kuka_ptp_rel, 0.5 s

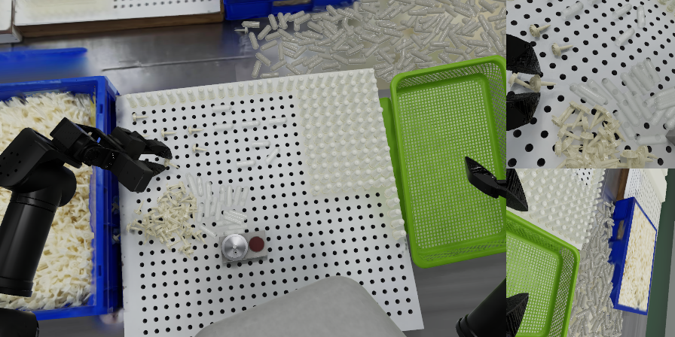R joints 4 -7 -47 -130 32 48 92, 375 -445 203, 76 30 -58, 36 -93 -1, 92. L joints -27 43 -30 -80 -25 -30 -75, 443 200 42, 2 -45 -89, -73 60 -32, 21. Camera 188 20 998, 22 -2 -97, -9 -100 0

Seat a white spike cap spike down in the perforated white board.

L: PTP_REL {A1 -1.54, A2 0.65, A3 -3.86, A4 -7.35, A5 -12.85, A6 -7.10, A7 4.17}
L: GRIP(10.4)
